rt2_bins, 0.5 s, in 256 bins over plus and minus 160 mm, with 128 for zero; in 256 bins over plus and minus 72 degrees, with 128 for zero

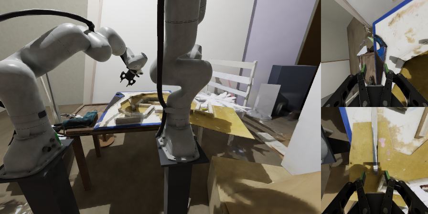R 296 -445 116, 2 10 -99, 99 -12 0, 66. L 725 16 155, 42 57 -71, -4 -77 -64, 60. Camera -579 -153 414, 93 -12 -36, -13 -99 0

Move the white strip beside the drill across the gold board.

0 128 128 128 128 128 128 65 128 128 128 128 128 128 81
